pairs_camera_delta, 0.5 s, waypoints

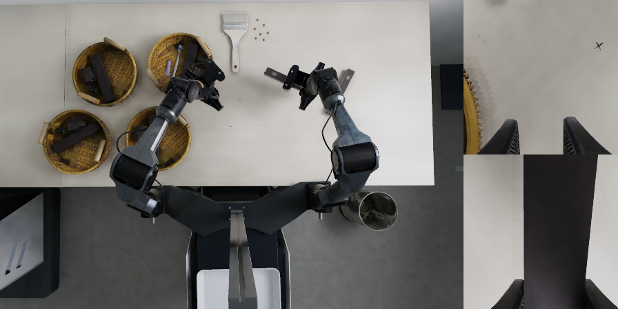R 266 -232 1072, 3 -9 100, 40 -91 -10, 27. L -65 -218 1024, 31 -20 93, 66 75 -7, 24. Camera 1146, -1 -4 -100

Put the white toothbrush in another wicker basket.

R: position x=-13 y=-23 z=-11 rotation rx=+7.0 ry=+0.6 rz=-25.9 grip=-3 | L: position x=+42 y=+59 z=+7 rotation rx=+3.4 ry=+2.3 rz=+11.0 grip=-1
